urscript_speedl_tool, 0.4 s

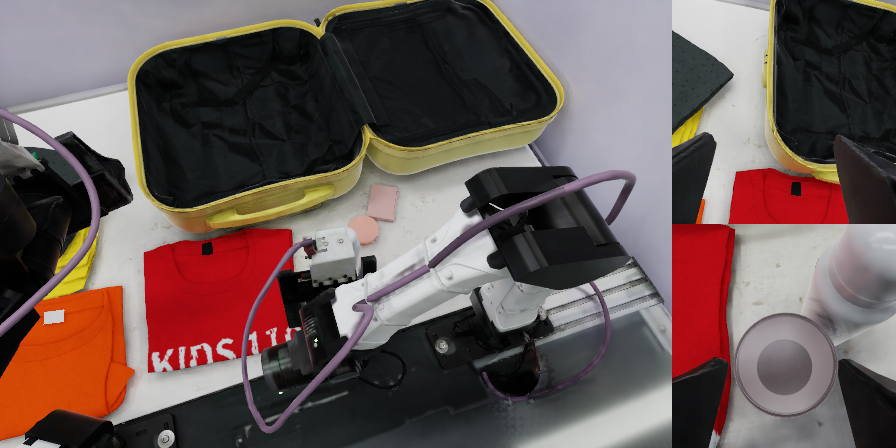R -17 664 262, -14 51 85, 99 -1 17, 81. L -326 451 326, -22 24 95, 93 -25 28, 91. Camera 719, -1 87 49, 100 1 0

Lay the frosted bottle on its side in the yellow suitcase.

speedl(in_tool([0.000, 0.000, 0.000, 0.00, 0.00, 0.00]), a=5) # right
rq_move(170) # right
speedl(in_tool([0.000, 0.000, 0.000, 0.00, 0.00, 0.00]), a=5) # left
rq_move(0) # left
